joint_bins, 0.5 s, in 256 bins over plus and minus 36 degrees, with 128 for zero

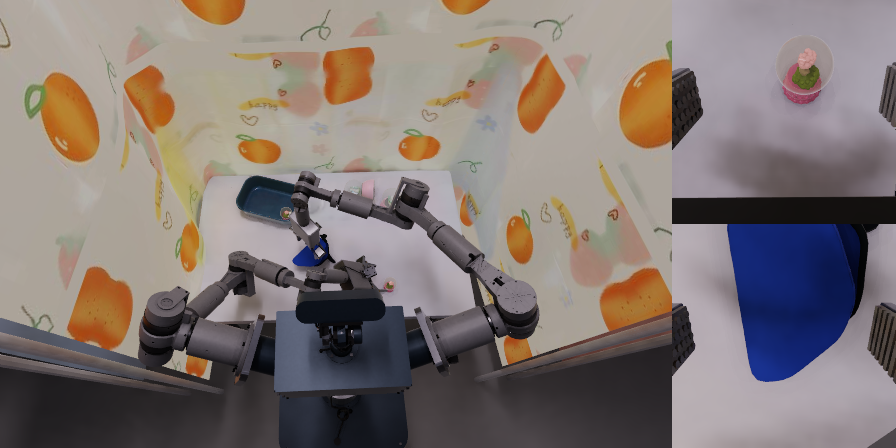R joints -10 109 44 -52 56 100 123, 352 93 97, 0 0 -100, -76 -65 0, 81. L joints 30 109 -23 -108 -26 84 -45, 227 -138 98, 20 -61 -76, -95 -31 0, 81. Camera -178 7 1304, 46 -1 -89, -4 -100 -1

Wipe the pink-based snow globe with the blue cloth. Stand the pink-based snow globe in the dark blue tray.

131 128 122 129 134 123 137 255 128 128 128 128 128 128 128 255
